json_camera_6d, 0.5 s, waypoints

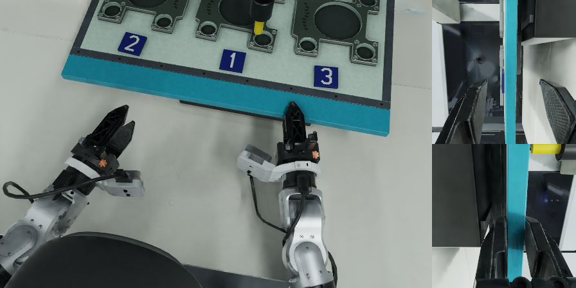R 120 -52 642, -1 -91 41, 0 -41 -91, 14. L -140 -38 635, 51 -78 35, -1 41 91, 46. Camera 682, 0 -40 -92
{"right": {"position": [0.120, -0.052, 0.642], "rotation": [-1.000, 0.006, -0.006, 0.003, -0.411, -0.912], "gripper": 0.014}, "left": {"position": [-0.140, -0.038, 0.635], "rotation": [0.859, 0.470, -0.205, -0.006, 0.409, 0.913], "gripper": 0.046}}

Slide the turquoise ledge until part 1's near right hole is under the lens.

{"right": {"position": [0.111, -0.054, 0.640], "rotation": [-0.999, 0.032, -0.013, -0.001, -0.404, -0.915], "gripper": 0.000}, "left": {"position": [-0.140, -0.038, 0.635], "rotation": [0.858, 0.470, -0.205, -0.005, 0.408, 0.913], "gripper": 0.046}}
